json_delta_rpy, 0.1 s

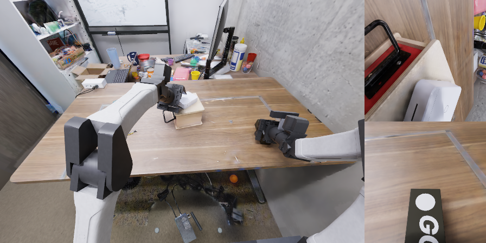R 448 -390 11, 85 -19 -49, -22 -98 0, 71. L 575 0 148, 65 -31 -69, 64 -26 72, 69. Camera 71 42 542, 69 -5 -73, -8 -100 -1

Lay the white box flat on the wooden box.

{"right": {"position": {"x": 0.5, "y": 0.0, "z": 0.2}, "rotation": {"roll": 0.1, "pitch": -0.1, "yaw": 0.3}, "grip": 0.99}, "left": {"position": {"x": -5.7, "y": 2.4, "z": 0.5}, "grip": 0.95}}
